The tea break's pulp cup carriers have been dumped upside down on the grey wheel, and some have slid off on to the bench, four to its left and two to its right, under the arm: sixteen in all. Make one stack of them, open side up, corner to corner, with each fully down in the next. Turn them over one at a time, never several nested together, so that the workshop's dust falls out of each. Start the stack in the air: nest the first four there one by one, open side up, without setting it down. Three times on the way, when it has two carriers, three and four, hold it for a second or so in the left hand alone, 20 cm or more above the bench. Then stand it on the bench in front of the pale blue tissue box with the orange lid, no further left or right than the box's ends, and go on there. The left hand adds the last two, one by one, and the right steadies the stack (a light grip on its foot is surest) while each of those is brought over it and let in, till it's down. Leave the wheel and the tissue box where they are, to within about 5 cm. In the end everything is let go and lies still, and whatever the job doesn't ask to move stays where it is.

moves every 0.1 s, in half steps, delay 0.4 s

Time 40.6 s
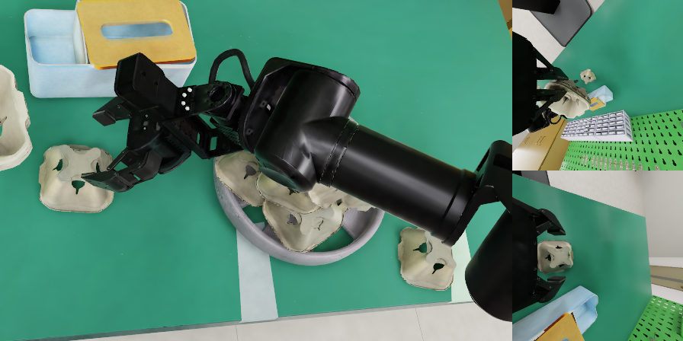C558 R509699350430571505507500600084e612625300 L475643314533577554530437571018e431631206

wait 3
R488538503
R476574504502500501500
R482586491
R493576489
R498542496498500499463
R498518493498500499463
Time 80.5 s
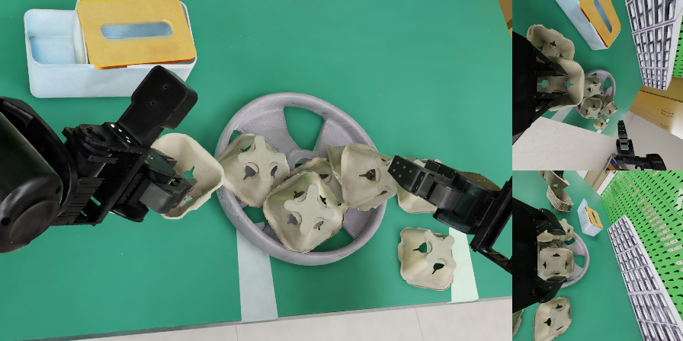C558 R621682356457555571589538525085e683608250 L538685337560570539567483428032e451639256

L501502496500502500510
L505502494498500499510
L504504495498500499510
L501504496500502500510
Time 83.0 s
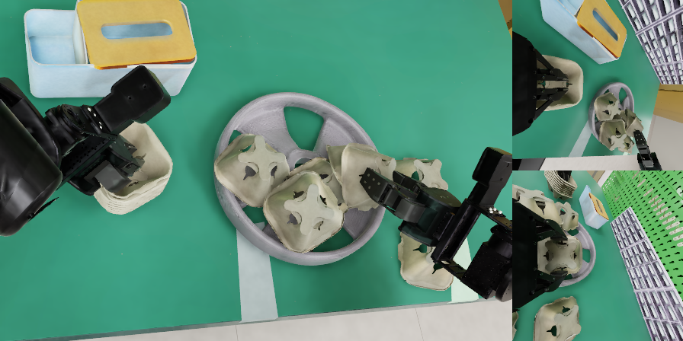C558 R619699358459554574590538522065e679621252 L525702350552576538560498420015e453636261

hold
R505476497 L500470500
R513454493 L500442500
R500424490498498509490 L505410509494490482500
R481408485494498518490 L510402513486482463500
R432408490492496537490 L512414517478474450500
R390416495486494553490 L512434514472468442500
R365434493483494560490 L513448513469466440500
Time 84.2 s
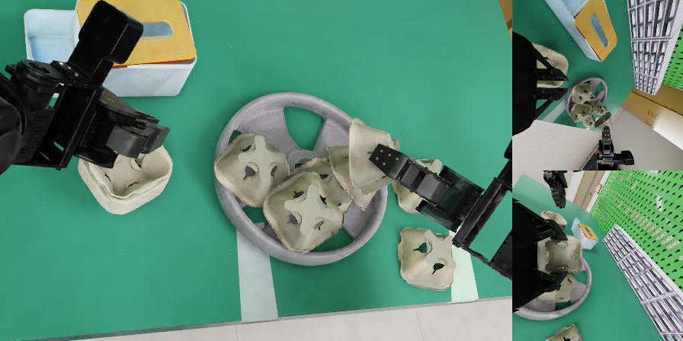C558 R605676355442546568573566518065e681613252 L530679351572559536565458437015e452637259

R366452499483496560490e430608518 L515460510468468437500
R383460500482498555490 L513460510470468438500
R397468498486496547490 L512464507470470441500
R442482500495498526490 L513466503474474449500
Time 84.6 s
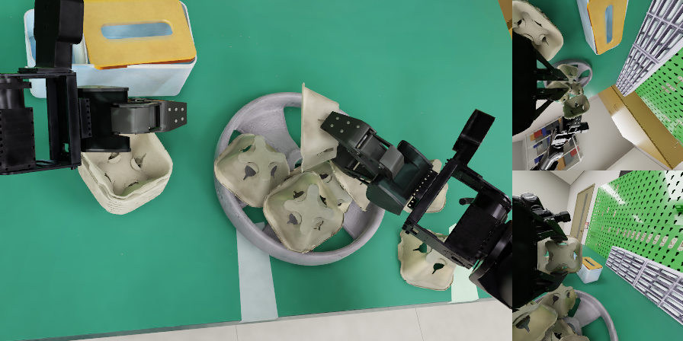C558 R577665355424523561536593510065e674627257 L534669353584532544549420465015e457646254

R478494498498498509490 L513472503477476454500
L507484501489488476500
L502498497496498492500
L494496501
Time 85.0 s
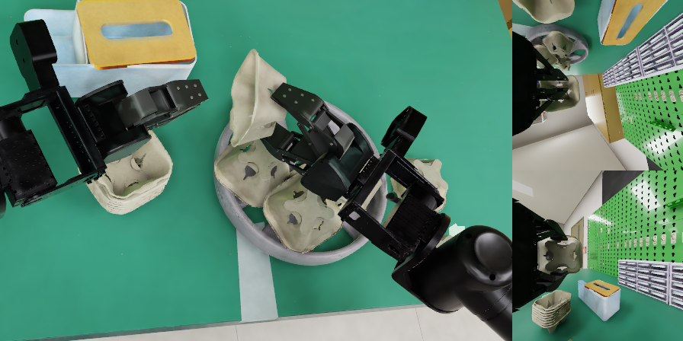C558 R556657354418501558502600500065e662643260 L538660355581507558515401492015e466657246

L496496502
L496496502
L497496500
hold
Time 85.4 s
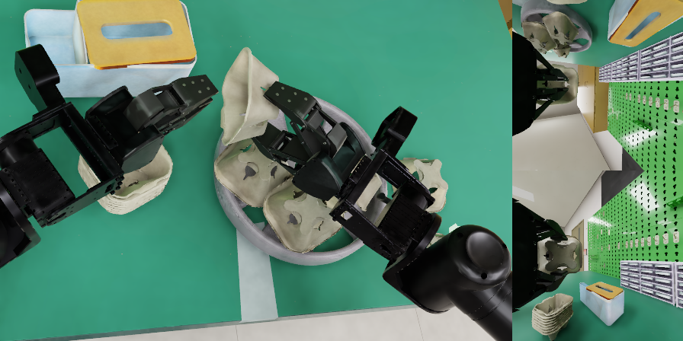C558 R554657354418500557500600500065e660644261 L539657355577500564500400500015e472662241

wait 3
L537500501500500503500
L574502502
L586500497502504501500
L571502497
L537500501499502502529e499494514
L517500501499502502529e484490510
R500500500500500500521 L503502500500502503520
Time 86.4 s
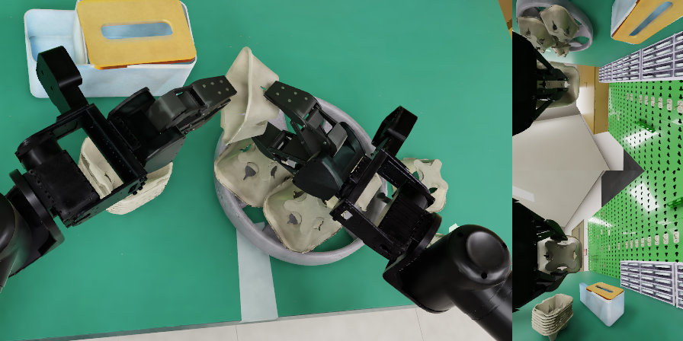C558 R554657354418500557499600500065e660644261 L547657356577501564501400500015e475663242

R498500499500500500521 L501502498502500501517
R528504497502500494517 L478506495505504509517
R559508496504498488506 L456512491508508516517
R568522488514494463500 L452526483519518538517
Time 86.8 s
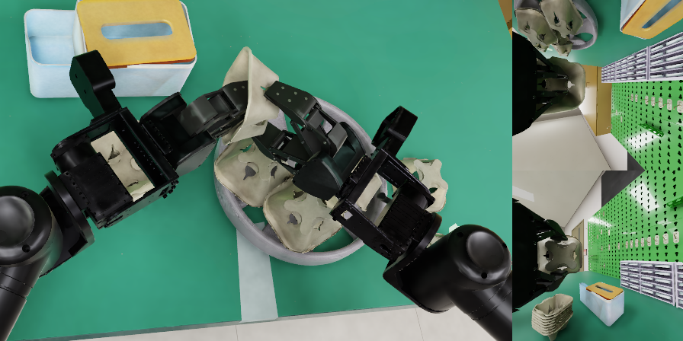C558 R554657354418500557499600500066e661644261 L554657356578501563502400500025e476663244

R559534480521490440500 L464536474528526555517e428450527
R545534475526488431500 L474540469532530563517
R537532473528486428500 L482542465533532564517
R529534469527484427500 L486540463533534564517
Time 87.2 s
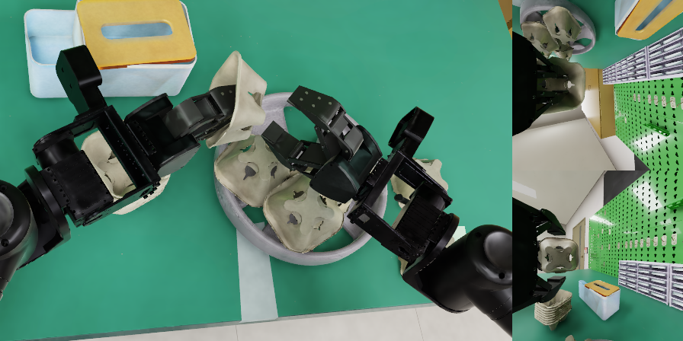C558 R561658354417504556508600503084e665639260 L549660353581506559511401495025e470660245

R528532471527486427500 L486540463535536566517
R524530473528486428500 L488538463535536566517
R522530472528484428500 L490540461532534566517
R522530472527484430500 L492540461532534563517
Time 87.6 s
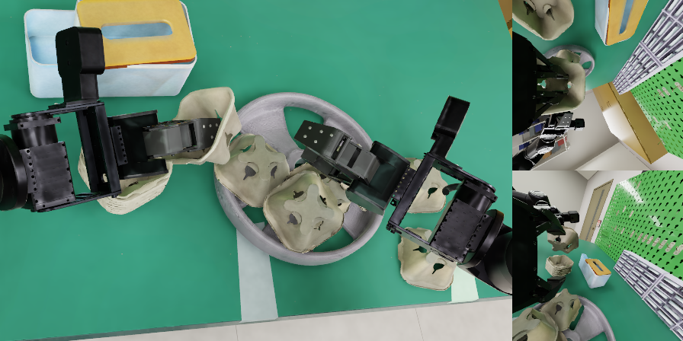C558 R571667349423536553554581523084e673628259 L543670347583532545549419467025e458650250

R519528472527484430500e486510517 L491540463532534563517
R517528472527484430500e477524525 L493534464528530555517
R509524472526484434500 L495530468526526548517
R510524475523486442500 L498518480513516528517
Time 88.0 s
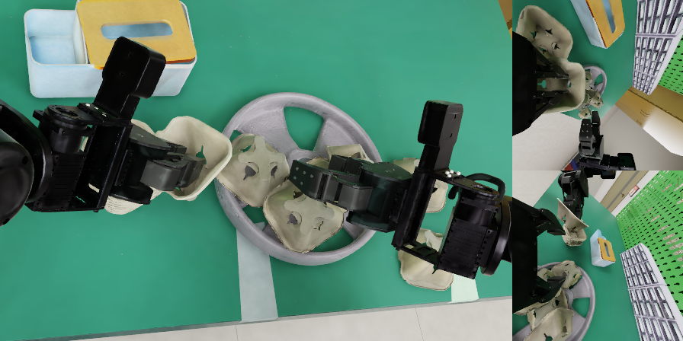C558 R578675344446562557584535542084e675622261 L540679340570560538567460438026e452642255

R504522475520488449500 L503504490502506507517
R498512486509492472500 L500498500500500500517
R488502493502496494500 L500500500500500500517
R497498500 L502500501500500500517
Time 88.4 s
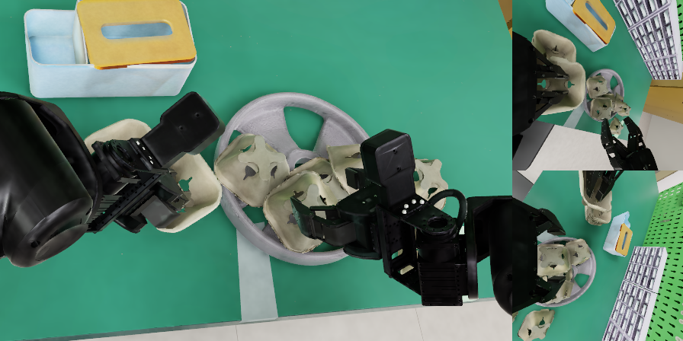C558 R584681339475571566583481552084e671625265 L537686334552576539562498421026e451637258

L500500500500500500517
R497500498 L500500500500500500517
R497502498 L500500500500500500517
R497502498 L500500500500500500517
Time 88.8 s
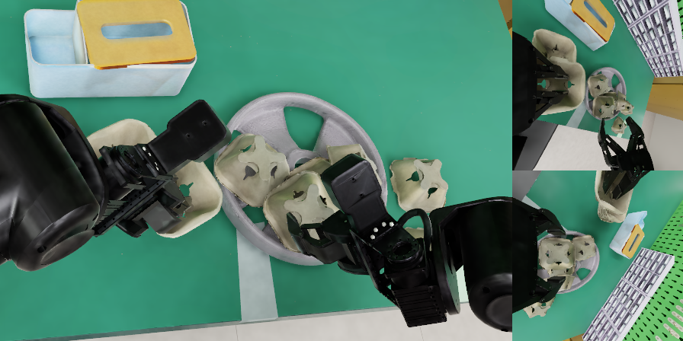C558 R585683337485570570576463553084e667628269 L538686333551577539561500420026e451636259

L500500500500500500517
L500500500500500500517
L500500500500500500517
L500500500500500500517
R506526505 L477504530500500500517
R513550510 L455506561500500497517
R519566508 L435518579500498497517
R521562506 L433528582498498499517
R516550505 L454552553497498500517
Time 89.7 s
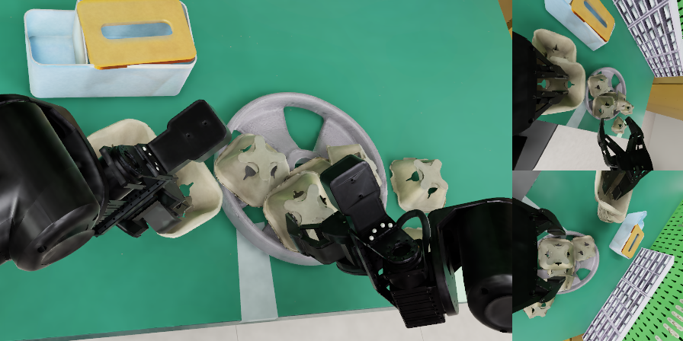C558 R585684337485569571576463553084e667629269 L537686334552577538560499420026e451635259

R513542503497502498500 L480566525500498500516
R509524502498502499463 L499564502497500500517
R503510500497502500463 L501556493497500500516
R503502500497500500472 L502528497500500500487
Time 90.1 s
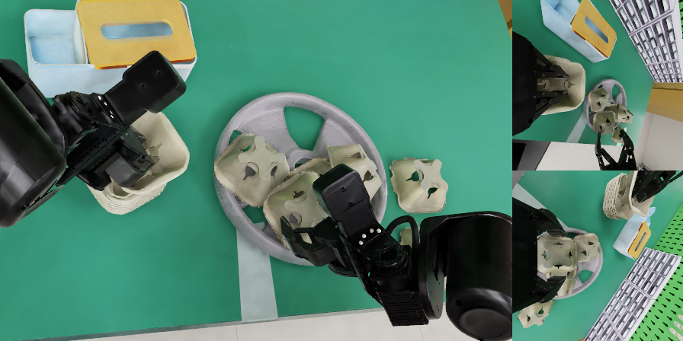C558 R587694340484569571576463553084e667631267 L526690348553576538560498420026e451633261

R503502500498500499488 L501514493497500500487
R502502501500500500488 L502504497498500499489
R502502501500500500488
hold
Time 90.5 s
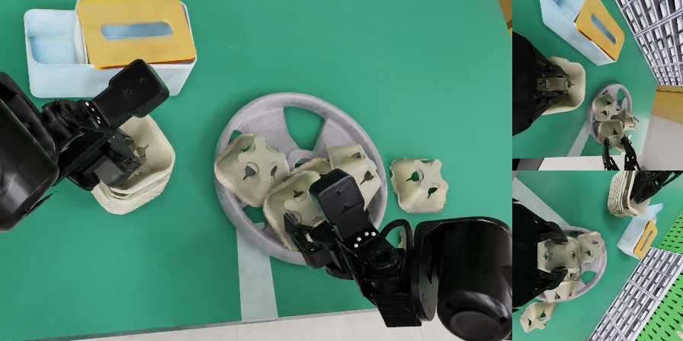C558 R588698340485570570577463553060e667632266 L524700351553576539561498421025e453635261

R500500500 L500500500
hold
hold
hold
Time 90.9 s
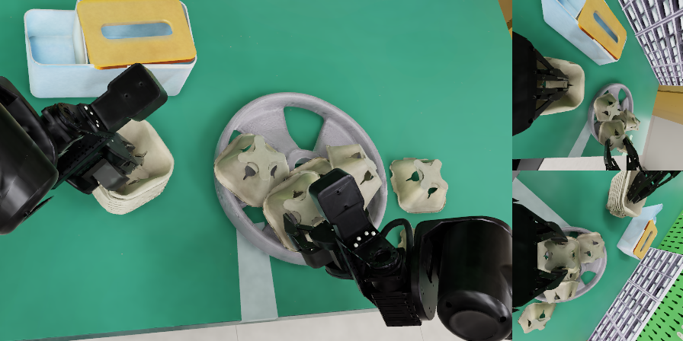C558 R588698340485570570576463553060e667632266 L524701350553576539561498421014e453635261

hold
R497476495 L500474500
R492452491 L500450500
R477418497499502514490 L504422508497494490500
R470400502493504528490 L508412509492488478500
